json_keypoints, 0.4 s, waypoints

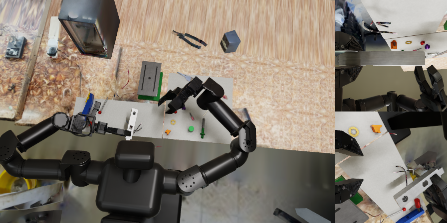R 374 -78 132, -22 53 -82, 57 76 33, 47. L 212 84 130, -3 -96 -29, -8 -29 95, 26. Camera -20 -146 1445, 28 3 -96, 13 -99 0
{"right": {"points": [400.4, -141.3, 230.6, 354.7, -103.6, 120.9, 392.7, -52.9, 143.1]}, "left": {"points": [216.2, 199.1, 165.1, 210.6, 77.7, 152.2, 214.1, 90.9, 108.3]}}

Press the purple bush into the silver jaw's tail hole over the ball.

{"right": {"points": [448.9, -260.7, 157.1, 384.6, -191.3, 75.8, 442.3, -157.3, 87.7]}, "left": {"points": [216.3, 199.1, 165.1, 211.7, 81.4, 139.8, 213.2, 87.2, 120.7]}}
